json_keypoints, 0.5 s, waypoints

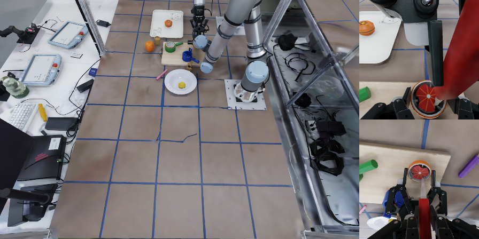R 309 -70 143, -7 56 -82, -99 -12 0, 18. L 317 -81 48, 1 -77 -64, -100 -1 0, 58. Camera 462 1122 1000, -2 -48 -88, -100 -1 3
{"right": {"points": [317.0, -137.9, 241.5, 327.9, -68.0, 142.7, 289.9, -72.6, 142.7]}, "left": {"points": [316.5, 11.0, 125.1, 278.4, -81.3, 48.0, 356.0, -80.6, 47.9]}}

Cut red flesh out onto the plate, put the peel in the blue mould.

{"right": {"points": [317.8, -137.6, 238.2, 319.5, -68.8, 139.4, 299.6, -71.2, 139.4]}, "left": {"points": [316.5, 11.0, 125.1, 298.3, -81.1, 48.0, 336.2, -80.8, 48.0]}}
